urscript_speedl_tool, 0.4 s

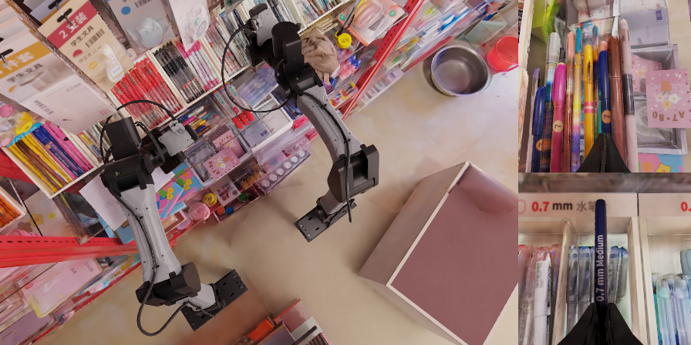R -32 712 550, -58 26 77, 80 -1 61, 8. L -205 768 259, 36 75 56, 59 29 -76, 0. Camera 802, 0 98 22, 100 0 0

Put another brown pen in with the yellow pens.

speedl(in_tool([-0.011, 0.001, 0.005, 0.00, -0.02, -0.01]), a=5) # right
rq_move(255) # right
speedl(in_tool([0.001, 0.003, 0.002, -0.01, 0.00, 0.00]), a=5) # left
rq_move(255) # left
